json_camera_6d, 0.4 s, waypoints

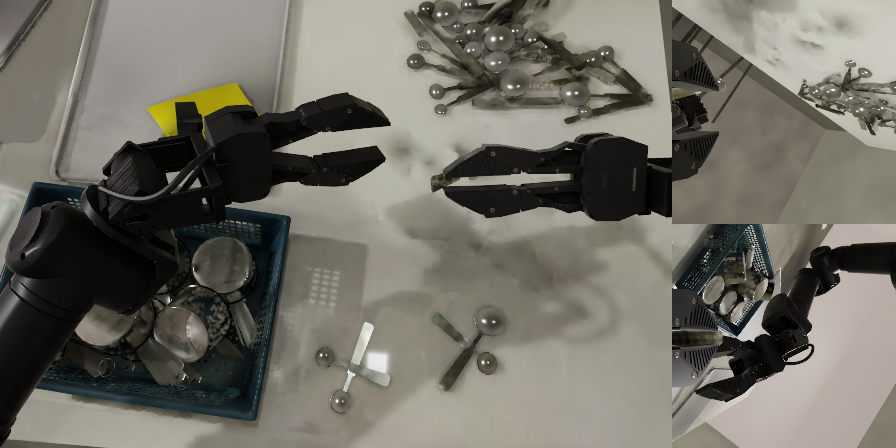R 123 -43 601, -99 4 10, -6 -97 -23, 13. L 40 -93 632, 94 -16 30, 7 -78 -63, 39. Camera 782, 0 -33 -95
{"right": {"position": [0.123, -0.043, 0.601], "rotation": [-0.088, 0.234, -0.968, -0.059, -0.972, -0.230], "gripper": 0.013}, "left": {"position": [0.040, -0.093, 0.632], "rotation": [-0.334, -0.609, 0.719, 0.066, -0.776, -0.627], "gripper": 0.039}}

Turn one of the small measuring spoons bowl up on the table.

{"right": {"position": [0.125, -0.064, 0.578], "rotation": [0.035, 0.315, -0.948, -0.046, -0.948, -0.316], "gripper": 0.000}, "left": {"position": [0.065, -0.093, 0.625], "rotation": [-0.291, -0.518, 0.805, 0.023, -0.845, -0.535], "gripper": 0.038}}
